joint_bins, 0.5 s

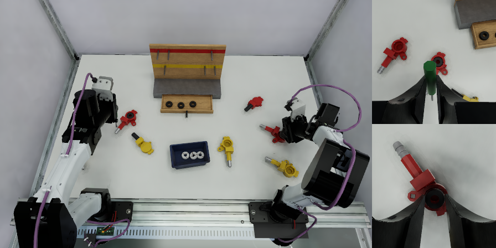R joints -27 83 40 -17 -35 -45, 301 -374 47, 62 32 -71, 45 -89 0, 30. L joints -2 58 39 -9 6 3, 330 278 175, 88 -13 -47, -15 -99 -1, 15. Camera -174 16 938, 50 0 -87, 1 -100 0

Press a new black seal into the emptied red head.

128 133 122 139 128 128 0 128 128 128 128 128 128 0
